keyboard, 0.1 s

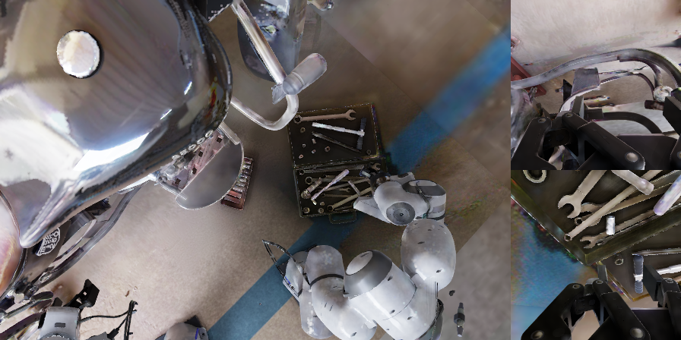R 438 1290 121, 10 90 42, -91 -8 40, 46. L -473 1031 -230, -24 88 40, -86 0 -51, 88. Camera 1399, 1 100 10, 100 -1 0

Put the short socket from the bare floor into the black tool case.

-
